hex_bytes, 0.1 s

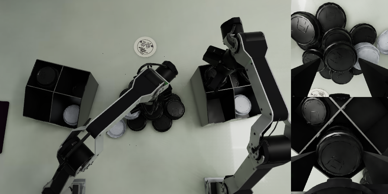R 255 709 248, 0 100 0, -57 0 -82, 82. L 16 769 166, 0 100 1, -90 1 -43, 87. Camera 856, 1 97 23, 100 -1 0

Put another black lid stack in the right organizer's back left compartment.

7FF7FA82A80080080030580080181E800800800001
